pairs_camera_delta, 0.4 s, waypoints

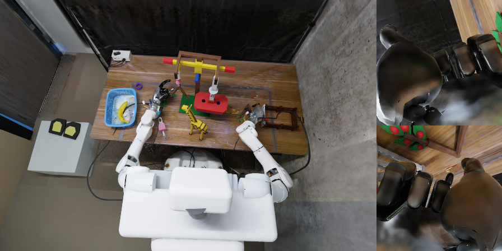R 424 -123 1319, -10 -26 96, -95 30 -2, 27, tips -27 -143 238, -26 -179 240, -7 -144 142, 13 -145 137, 32 -150 128. L -107 -259 1288, 91 -40 -4, -25 -65 72, 95, tips -45 118 232, -49 229 232, -12 152 144, 5 158 133, 24 163 123. Camera 1254, 0 -36 -93

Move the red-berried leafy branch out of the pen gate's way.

R: position x=+19 y=+15 z=+6 rotation rx=-4.4 ry=+7.8 rz=+1.0 grip=-1 thumb thumb_x=+0 thumb_y=+0 thumb_z=+0 index index_x=+0 index_y=+0 index_z=+0
